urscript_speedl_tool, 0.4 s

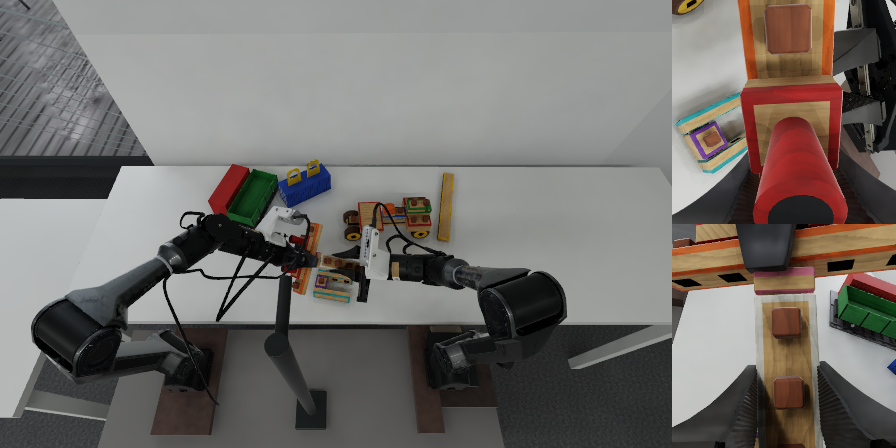R 7 741 370, -92 32 22, 11 -32 94, 31. L -63 705 359, 76 65 7, 59 -63 -51, 31. Camera 889, 0 84 54, 100 0 0

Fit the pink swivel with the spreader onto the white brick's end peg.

speedl(in_tool([-0.033, -0.002, -0.001, -0.01, -0.11, 0.03]), a=5) # right
rq_move(255) # right
speedl(in_tool([0.009, 0.005, -0.010, 0.00, 0.03, 0.00]), a=5) # left
rq_move(255) # left
